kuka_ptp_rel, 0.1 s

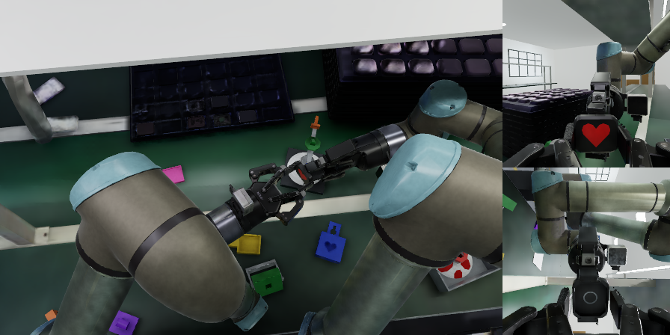R joints 57 -63 100 -38 -47 -89, 430 -161 222, -26 97 0, 0 0 100, 47. L joints 38 -51 133 -263 -100 -179, 424 -144 220, 46 -89 0, -89 -46 -1, 48. Camera 72 2 1024, 43 -5 -90, -11 -99 0

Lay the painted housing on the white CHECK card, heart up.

R: PTP_REL {A1 -0.04, A2 0.01, A3 -0.31, A4 0.23, A5 -0.12, A6 0.00}
R: GRIP(58.0)
L: PTP_REL {A1 0.14, A2 -0.46, A3 0.22, A4 0.29, A5 -0.13, A6 0.00}
L: GRIP(39.9)
